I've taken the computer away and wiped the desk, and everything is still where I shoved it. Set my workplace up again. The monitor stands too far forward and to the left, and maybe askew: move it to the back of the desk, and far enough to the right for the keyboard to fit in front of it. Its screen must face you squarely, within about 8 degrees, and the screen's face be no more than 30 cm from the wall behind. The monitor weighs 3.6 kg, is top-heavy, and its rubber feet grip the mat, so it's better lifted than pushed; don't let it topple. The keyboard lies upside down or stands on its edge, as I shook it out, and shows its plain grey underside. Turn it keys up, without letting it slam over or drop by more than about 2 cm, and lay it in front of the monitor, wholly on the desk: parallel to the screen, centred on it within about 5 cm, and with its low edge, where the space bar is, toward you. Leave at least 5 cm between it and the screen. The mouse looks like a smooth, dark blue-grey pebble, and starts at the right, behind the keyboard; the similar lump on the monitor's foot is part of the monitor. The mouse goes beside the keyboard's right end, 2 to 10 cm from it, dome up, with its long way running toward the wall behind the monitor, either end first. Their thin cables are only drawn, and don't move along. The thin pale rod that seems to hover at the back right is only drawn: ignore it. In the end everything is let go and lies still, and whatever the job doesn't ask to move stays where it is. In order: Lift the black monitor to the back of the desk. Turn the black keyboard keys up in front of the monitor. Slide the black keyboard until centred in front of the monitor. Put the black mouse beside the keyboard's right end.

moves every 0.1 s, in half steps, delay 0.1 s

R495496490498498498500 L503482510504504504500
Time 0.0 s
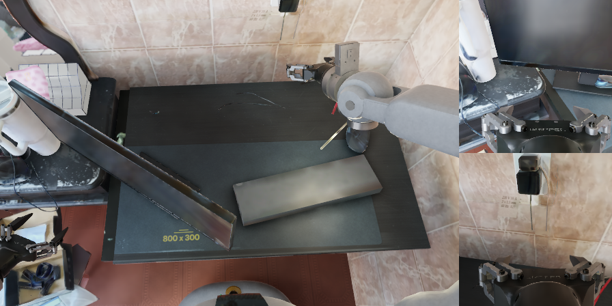C566 R550673400483558580598500521102e619584284 L385707301525559577594505466102e416680172

R487490477496494498500 L507462520507506511500
R479482461494490498495 L514432537513512519490
R473478448494490496495 L519414547517516523490e459484511
R466472438492486493492 L522394558520520527485e445480518
R461470429490484493495 L524388560522522532490
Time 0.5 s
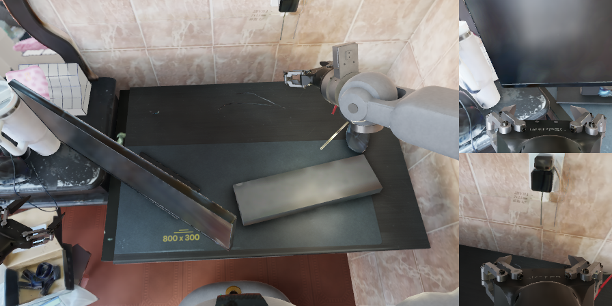C566 R544669389479564574596497529097e621581279 L389690311525554581587523457090e408678176

R461466429490484493493 L524380566524522534486
R459466427490484493495 L524380566524520532490
R459464429492484495493 L524380564524522532486
R457464429492482493495 L524382562522522532490
R457466427490482493493 L514398561516522531488
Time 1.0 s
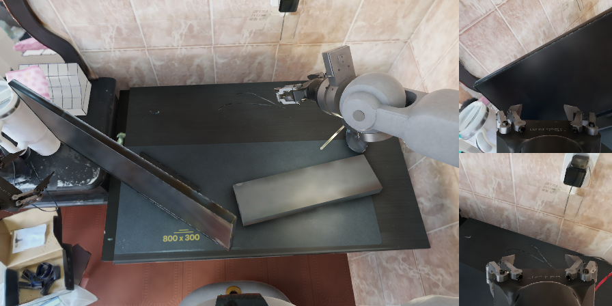C566 R535662371473572564590495543087e621574271 L395660327528544585566555450070e391671189

R457464429492482493495 L506412561512524531492
R459466429492482493493 L490438559502526530492
R459466427490484493495e474446464 L480456557494528530495
R461466427490484493493e466438462 L468472556488528529495
R467468430493484491495 L460482556484528529500
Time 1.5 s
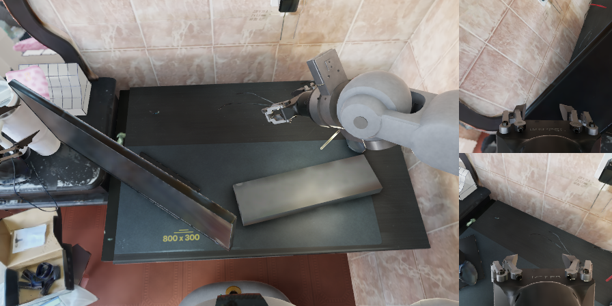C566 R524654352468579552582496556077e618565264 L394644342536553577533570437058e371651208

R469474428493484491493 L456486553482526529500
R467476424493484491495e469452456 L456486553482526529500
R471482420492484493495e465448448 L463488548482524529500
R481488421493484491500 L463492542480522531500
R483492419492486493500 L472496532478518533500
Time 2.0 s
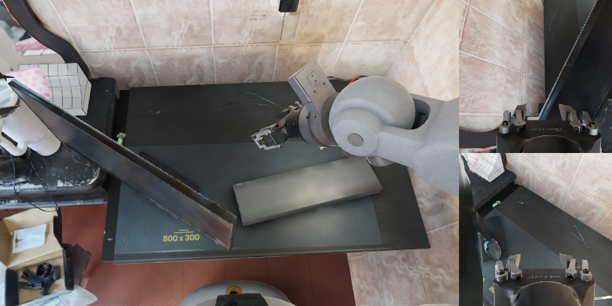C566 R517649332467585541574496568069e611554253 L387640354536574557495562422057e363619228

R479490416492486493500e470462442 L478498527476514534500
R480492414492486493495e455452429 L487502517476514534500
R487494419495486492495 L491504515476514534500
R487494419493486491494 L491504513476512536500
R485494419493486491500e409448390 L493504514476512536500
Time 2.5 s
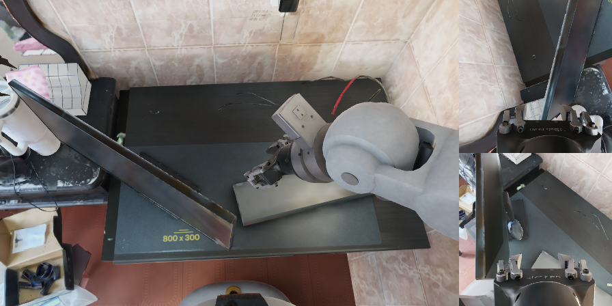C566 R511647309466590528563500577063e601546236 L384641359514593535467538413057e370594247

R489494423495488492495 L493502514476514536500
R491494423495488492500 L491504511476514536500e572398561
R491494427495490492500e413486392 L489500511478510533500
R494496439497490492500e416496400 L489498509480508531500
R495498456498492494500 L491502507484508523500
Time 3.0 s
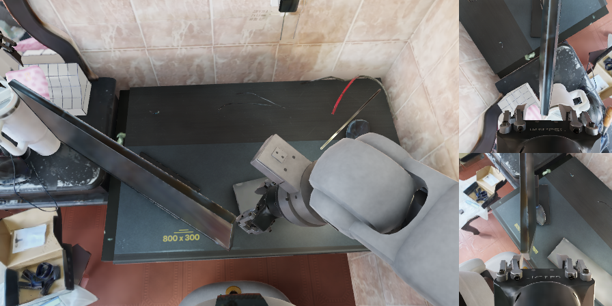C566 R507646289468593519554502584059e582539213 L384641363488598515450507414057e384575261

R496498468498496496500 L494502506489506517500
R497498482e476504472 L492502501495502508500
R502500496 Le514486501
Le508488499
hold
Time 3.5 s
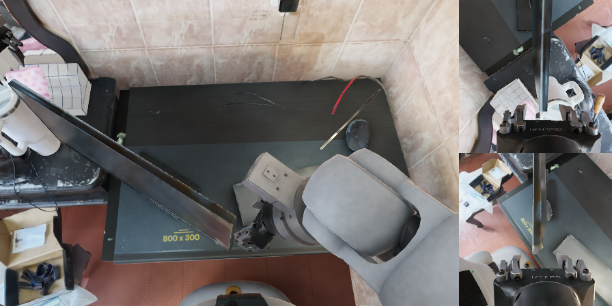C566 R506645285470594517552501585059e575539205 L383641363481598511447499415057e391569266

hold
hold
R496506504 L502510500
R489512507 L500520500
R483526511 L496540498e512488501
R477538513 L494554498e516486503
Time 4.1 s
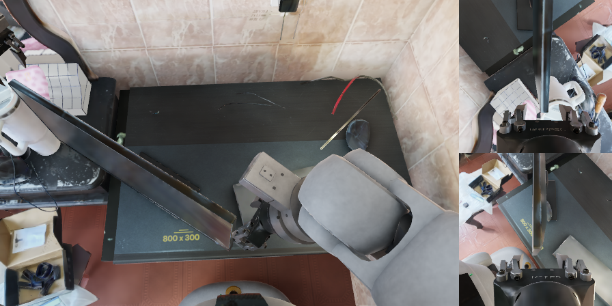C566 R504648287469593518553501585059e572538207 L383645364482598512447500415057e391569266

R477550511 L488560497
R481558509 L488562501
R486562507e496484586 L488566501
R486562507e511484601 L488564501e507504514
R480554499 L490556501e511500515
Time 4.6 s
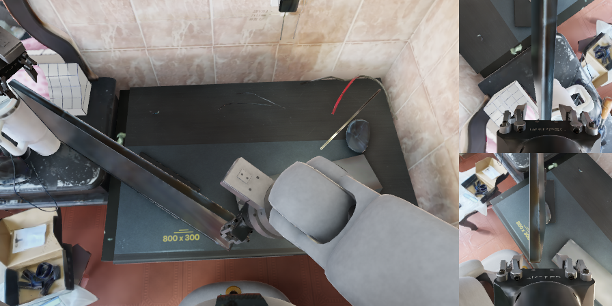C566 R499661291470593519553500585059e565535220 L381661365482598511447500415057e392570268

R486548501 L488548499
R492536499e513500571 L492534499
R496524500e537502573 L494524498
R492510493496498502460 L496510500500500500460
R496502496498500500460 L498506498500500500460
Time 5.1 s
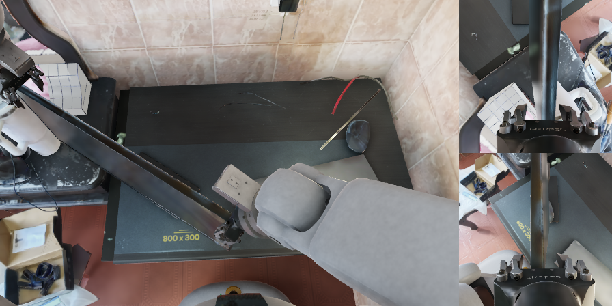C566 R497669291470594518553501585053e566534235 L379668365481598511447499415051e393571270

R496498500500500500460 L498502500500498500460
R498498502502500500471 L498502500500498500472
R498498502502500500475 L498502500500500500471
R498498502502500500475 L498502500500500500471
R498498502502500500475
